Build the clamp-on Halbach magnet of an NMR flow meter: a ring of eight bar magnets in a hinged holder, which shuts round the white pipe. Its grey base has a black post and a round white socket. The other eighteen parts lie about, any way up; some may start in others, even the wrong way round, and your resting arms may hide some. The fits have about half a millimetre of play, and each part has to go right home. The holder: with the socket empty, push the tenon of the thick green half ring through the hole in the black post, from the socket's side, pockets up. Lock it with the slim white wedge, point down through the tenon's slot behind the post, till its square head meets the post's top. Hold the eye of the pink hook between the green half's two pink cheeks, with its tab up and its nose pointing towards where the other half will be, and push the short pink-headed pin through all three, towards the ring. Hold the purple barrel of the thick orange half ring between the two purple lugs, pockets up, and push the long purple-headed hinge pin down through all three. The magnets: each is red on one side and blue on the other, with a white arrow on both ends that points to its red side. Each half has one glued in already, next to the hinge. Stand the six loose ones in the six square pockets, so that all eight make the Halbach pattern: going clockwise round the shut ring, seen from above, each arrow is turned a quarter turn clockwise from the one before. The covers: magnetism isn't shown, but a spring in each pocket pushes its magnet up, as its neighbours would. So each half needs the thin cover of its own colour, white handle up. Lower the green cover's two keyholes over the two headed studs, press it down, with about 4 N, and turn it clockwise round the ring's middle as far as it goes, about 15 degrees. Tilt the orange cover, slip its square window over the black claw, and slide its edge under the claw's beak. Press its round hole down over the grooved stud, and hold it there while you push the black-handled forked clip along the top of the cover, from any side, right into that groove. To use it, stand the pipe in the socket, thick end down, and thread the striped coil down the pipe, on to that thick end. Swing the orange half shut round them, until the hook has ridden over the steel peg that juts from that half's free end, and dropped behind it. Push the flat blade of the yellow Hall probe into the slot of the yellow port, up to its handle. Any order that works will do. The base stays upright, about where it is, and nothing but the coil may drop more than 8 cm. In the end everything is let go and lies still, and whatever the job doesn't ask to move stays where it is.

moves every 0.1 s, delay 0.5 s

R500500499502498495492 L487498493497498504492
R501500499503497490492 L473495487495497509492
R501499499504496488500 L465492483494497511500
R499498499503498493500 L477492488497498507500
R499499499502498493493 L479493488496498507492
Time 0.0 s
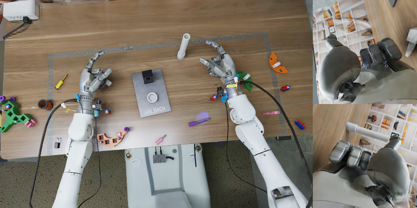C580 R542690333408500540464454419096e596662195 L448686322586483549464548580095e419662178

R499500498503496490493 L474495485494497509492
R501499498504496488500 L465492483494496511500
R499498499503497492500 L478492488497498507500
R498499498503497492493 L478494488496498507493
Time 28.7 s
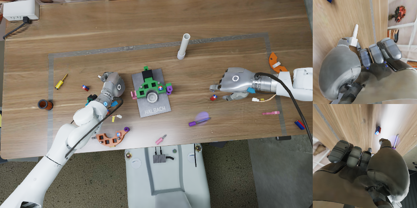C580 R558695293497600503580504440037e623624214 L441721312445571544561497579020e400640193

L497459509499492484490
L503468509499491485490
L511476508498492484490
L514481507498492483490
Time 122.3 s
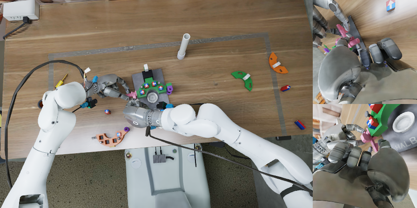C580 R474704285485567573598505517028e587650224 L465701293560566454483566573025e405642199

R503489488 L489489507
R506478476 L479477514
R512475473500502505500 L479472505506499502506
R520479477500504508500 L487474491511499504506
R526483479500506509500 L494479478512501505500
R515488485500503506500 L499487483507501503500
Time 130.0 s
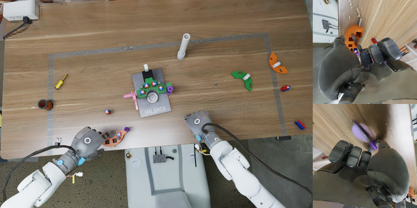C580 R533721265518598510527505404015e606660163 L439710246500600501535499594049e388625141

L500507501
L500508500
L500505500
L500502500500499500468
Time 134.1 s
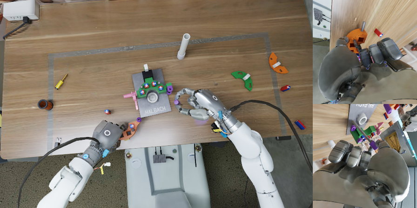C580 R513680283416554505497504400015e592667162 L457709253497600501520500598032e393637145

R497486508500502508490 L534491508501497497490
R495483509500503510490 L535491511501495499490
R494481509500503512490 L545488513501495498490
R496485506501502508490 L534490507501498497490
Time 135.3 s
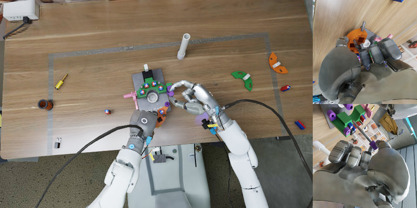C580 R507670288404526509491499400015e582670164 L491703264498600502500498600032e419664161

L502497511
L503496510
L502496510
L502496511
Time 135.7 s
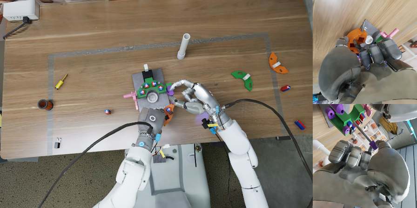C580 R507669288404525509491500400015e582670164 L496702266498600501498499600032e425667164

L502496510502499499490
L502495507
L503495503
L503495502
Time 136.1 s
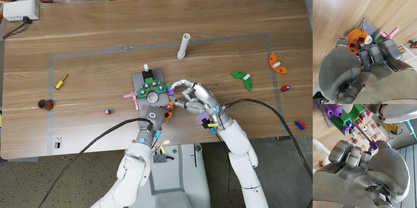C580 R507669288404525509490500400015e582670164 L496703268498600501497499600032e426667166

L503495502
L502496502
L502496501
L501498501
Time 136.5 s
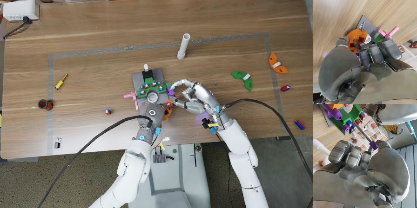C580 R508669289404525509490500400015e582670164 L495703270498600501496499600032e427667167

hold
hold
hold
L499500502
L497500505500502500490
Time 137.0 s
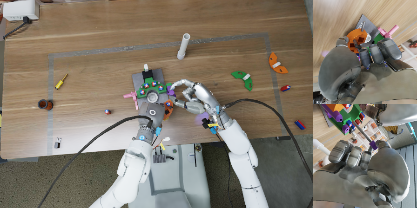C580 R508669289404525509490500400015e582670164 L496702271499600502496498600032e427667167

L496500506
L493500506
L494501505
L495501504
L494501504
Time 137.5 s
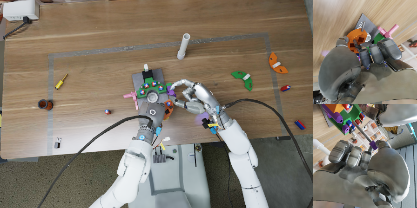C580 R508669289404525509490500400015e582670164 L497702271500600502498498600032e427667168

L494501505
L494501506
L493501507
L493501507
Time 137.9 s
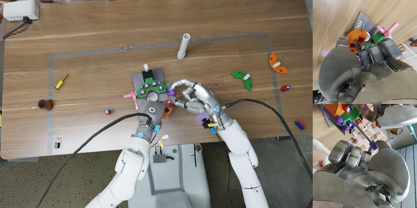C580 R508669289404525509490500400015e582670164 L496702273500600502498498600032e426667169

L493501507
L493500507
L494500506
L495500504
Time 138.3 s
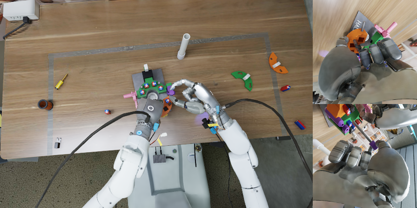C580 R508669289404525509490500400015e582670164 L495702275500600502498498600032e426666170

L496500503
L497500502
L497500502
L497500501
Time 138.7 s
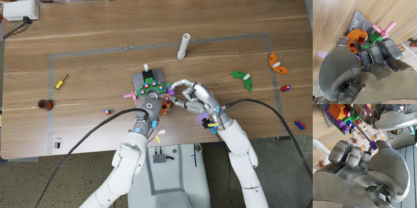C580 R508669289404525509490500400015e582670164 L493702276500600502498498600032e425666171

L497500501
L498500501
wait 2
R504498504 L498500500
R508497507501500500490 L498500501
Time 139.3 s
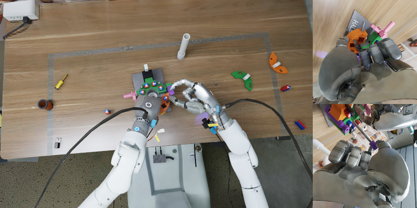C580 R508669289404525509490500400015e582670164 L493702277499600502498498600032e425666171

R509498508 L498500501
R507500507
R505501505501499500490
R505502505
R505503505
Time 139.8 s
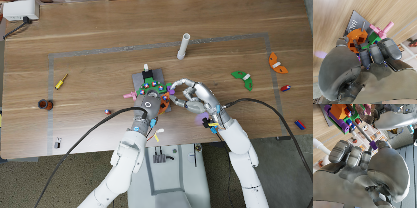C580 R508668289404525510490500400015e582670165 L492702277499600502498498600032e425666172

R505502505
R504501503
R502501501
hold
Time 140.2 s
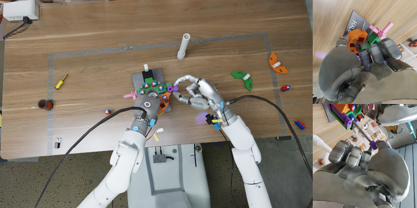C580 R511667292404525510490502400015e583670168 L492702277499600502498498600032e425666172

hold
hold
R498502501
R495502503501500500490
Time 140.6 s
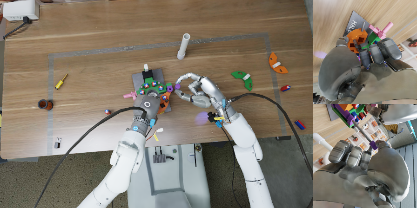C580 R513668294404525510490502400015e583670169 L492702278499600502498498600032e425666172

R495502503
R494502503
R494503503
R495502502
R495502502
R495502503
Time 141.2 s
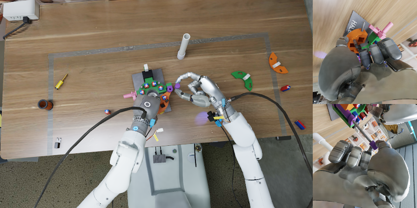C580 R512669295404525510491503400015e583670170 L492702278499600502498498600032e425666172

R494502503
R495502503
R495502503
R495503503
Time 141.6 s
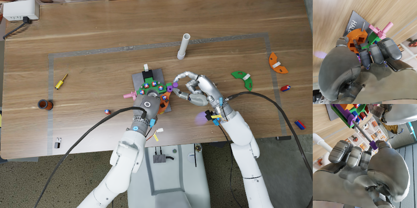C580 R511669296404525510491503400015e582671172 L492702278499600502498498600032e425666172

R494503502
R495503502
R497503500
R500504499
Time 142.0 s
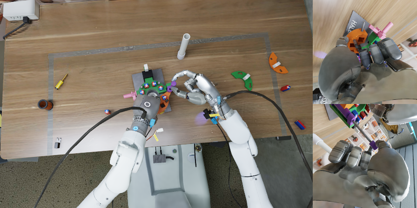C580 R509670297404525510491503400015e581671173 L492702278499600502498498600032e425666172

R501504499
R501505499
R501505499
R501506499
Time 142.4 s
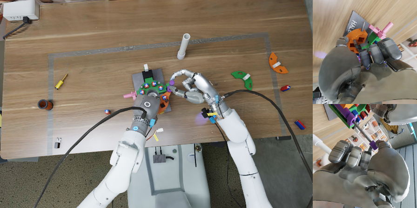C580 R508671298404524510491503400015e581671174 L492702278499600502498498600032e425666172

R500507499
R500508499
R500510500
R500511500
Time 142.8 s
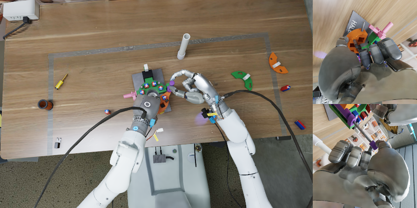C580 R508671298404524510491503400015e581671174 L492702278499600502498498600032e425666172

R499509500
R499509500
R499510500
R499509500
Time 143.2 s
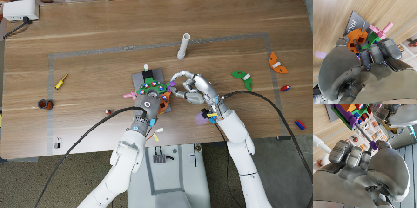C580 R509673297403524510491503400015e581671174 L492702278499600502498498600032e425666172

R499509500
R499509500
R500509500
R500509500
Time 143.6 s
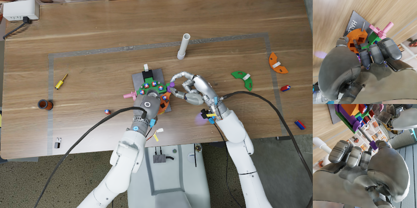C580 R509676297404524510491503400015e580671175 L492702277499600502498498600032e425666172

R499510500
R499510500
R499513500
R500500500500500500490
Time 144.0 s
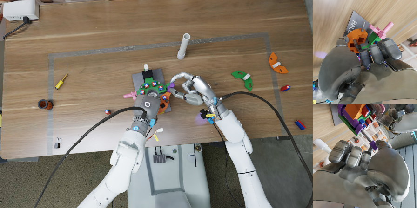C580 R509678298403524510491503400015e580671176 L492702277499600502498498600032e425666172

R500500500
hold
hold
hold
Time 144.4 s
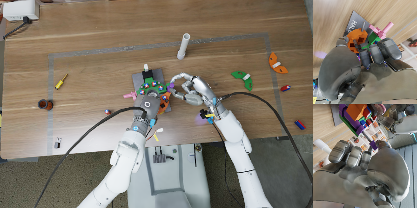C580 R509679298403523510491504401015e580671176 L492702277499600502498498600032e425666172

R500500499500500500528
R500500499500500500528
R500500500500500500519
R500500500
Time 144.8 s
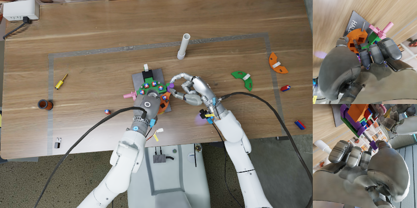C580 R509680298403524510491504400015e580671177 L492702277499600502498498600032e425666172

hold
hold
hold
hold
hold
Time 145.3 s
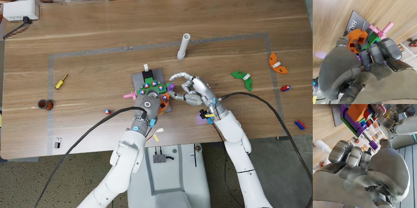C580 R509680298403524510491504400036e580671177 L492702277499600502498498600032e425666172

R499495500 L500501499
R498490500
R498488499 L501500499
R499490499
R499492499
R499492500
R498492500
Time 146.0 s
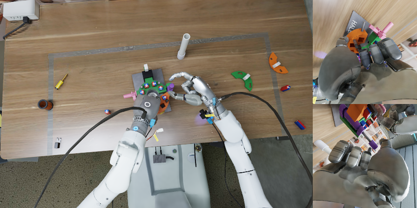C580 R508678298403524510491504400037e580671176 L492702277499600502498498600032e425666171

R499494500501500500480
R499496499500500500480
R500497499500500500473
R500497500500500500483
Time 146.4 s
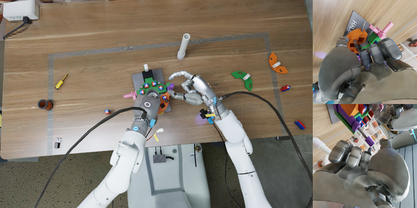C580 R508675297403524510491504400037e580671175 L492702277499600502498498600032e425666171

hold
hold
hold
hold
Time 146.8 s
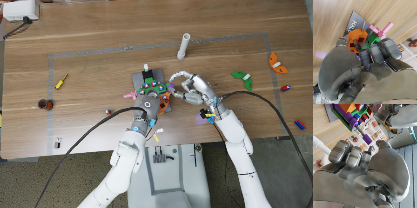C580 R508673297403524510491504401009e580671175 L492702277499600502498498600032e425666171

R500503500
R500506500
R500507500
R499506501
R499508501
R499509501
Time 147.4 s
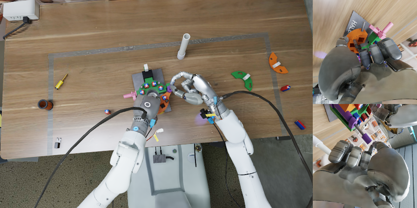C580 R508673297403524510491504401000e580671175 L492702277499600502498498600032e425666171

R499509500
R499507500
R498506500
R498507500
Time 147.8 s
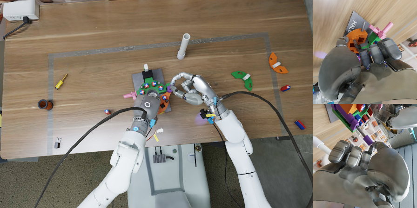C580 R508675297403523510491504401000e580671175 L492702277499600502498498600032e425666171

R498507500
R499507500
R499507500
R498508500
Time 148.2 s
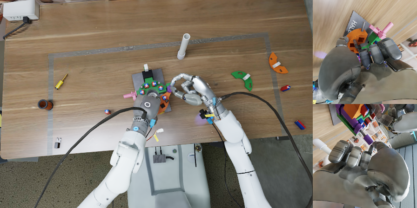C580 R508678298403524510490504401000e580671176 L492702277499600502498498600032e425666171

R498506500
R498506500
R499506500
R499506500
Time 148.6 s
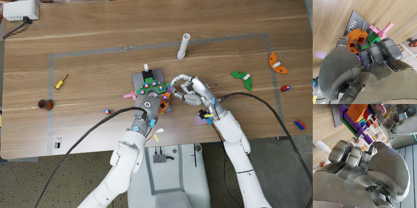C580 R508681298403524510490504401000e579671177 L492702277499600502498498600032e425666171

R499506500
R498507500
R498509500
R499510499
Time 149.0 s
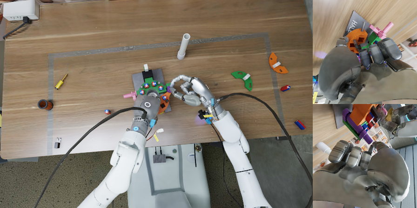C580 R508682298403524510490504401000e579671177 L492702277499600502498498600032e425666171

R499512499
R499511499
R499511499
R499511499
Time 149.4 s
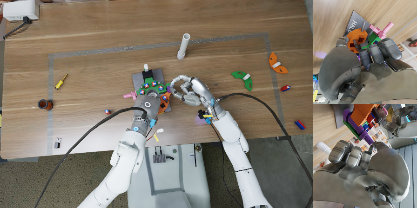C580 R508683298403523511490505401000e579671178 L492702277499600502498498600032e425666171

R499511499
R499511499
R499511499
R499511499
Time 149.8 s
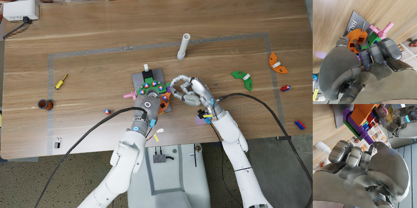C580 R508683298403522511490506401000e579671179 L492702277499600502498498600032e424666172

R499511499
R499511499 L497500502500503500490
R499511499 L495500503500506500490
R499511499 L493500505500508501490
R499511499 L493500505500508501490
R499511499 L493500506500508501490
R499511499 L493501506500508500490
R499511499 L493501506500508500490
R499511499 L493500506500508501490
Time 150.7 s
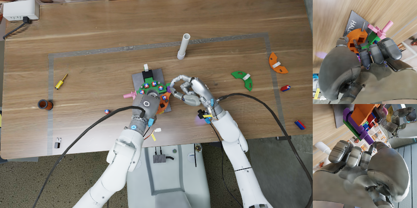C580 R508683298403522511490506401000e579671179 L491702278500600502505498600032e421664173

R499511499 L494500506500508501490
R499511499 L494500506500508500490
R499511499 L496501504500505500490
R499511499 L497501502
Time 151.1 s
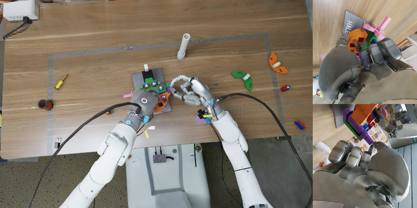C580 R508683298403522511490506401000e579671179 L489702280500600502516498599032e416661175

R499511499
R499511499
R499511499
R499511499
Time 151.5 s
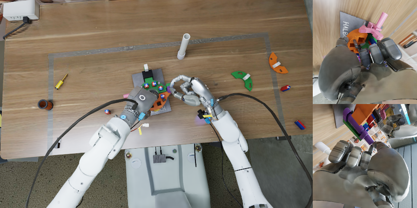C580 R508683298403522511490506401000e579671179 L487702282500600502525498597032e413658178

R499511499
R499511499
R499511499 L499500501500501500490
R499511499 L498500502500502500490
R499511499 L498500502500503500490
R499511499 L498500502500503500490
R499511499 L497500502500503501490
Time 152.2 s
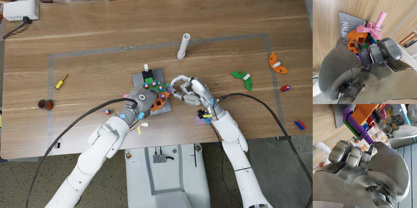C580 R508683298403522511490506401000e579671179 L487702282500600502526498597032e412658179

R500511499 L497500503500503501490
R500511499 L500500500500500500490
R500511500 L500500500500500500490
R500511500
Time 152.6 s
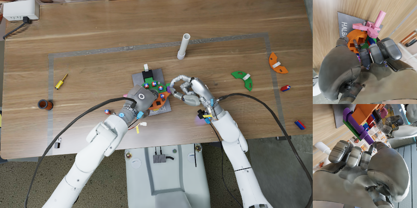C580 R508683298403522511490506401000e579671179 L486702283500600502529498596032e412657179

R500511499
R500511499
R500511499
R500511499 L500500500500500500521
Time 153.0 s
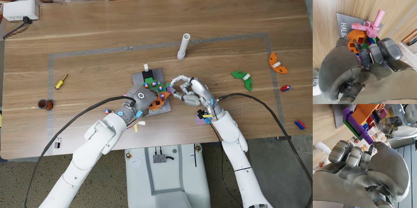C580 R508683298403522511491506401000e579671179 L486702283500600502531498595032e411656181

R500511499 L500500500500500500521
R500511499 L500500500500500500514
R500511499
R500511499
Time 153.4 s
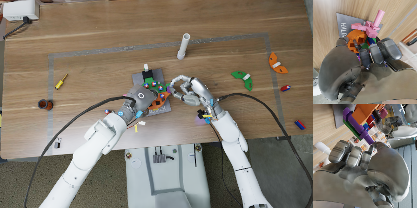C580 R508683298403522511491506401000e579671179 L486702283500600502531498595032e411656181

R500511499
R500511499
R500511499
R500511499
